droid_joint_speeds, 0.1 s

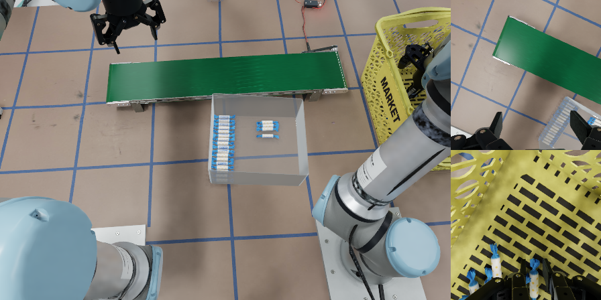R joints 49 -71 117 -138 -90 -75, 475 -605 21, 1 0 -100, 56 -83 0, 26. L joints -96 -90 -89 -91 93 -32, 477 199 342, -1 5 -100, 43 -90 -5, 89. Camera -38 20 897, 39 -2 -92, -6 -100 -1

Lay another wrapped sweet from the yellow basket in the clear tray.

[0.00, -0.01, 0.02, -0.01, 0.00, 0.00, 0.71, 0.00, 0.00, 0.00, 0.00, 0.00, 0.00, 0.00]
